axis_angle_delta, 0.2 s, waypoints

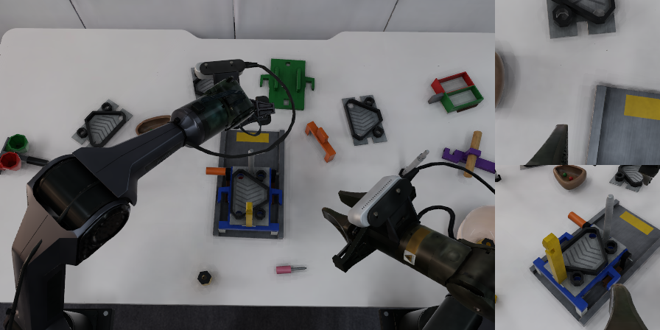R 179 -144 252, 57 58 -58, 68 -73 -6, 33. L 407 31 138, 42 4 -91, 11 -99 1, 99. Camera -1 1 858, 38 0 -92, -1 -100 0

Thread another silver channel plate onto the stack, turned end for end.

right position: 0.0 0.1 -0.3; rotation: -0.52 0.79 -0.32 0.6; gripper: 3.3
left position: 3.6 1.4 -0.7; rotation: 0.11 -0.85 0.52 3.4; gripper: 9.9
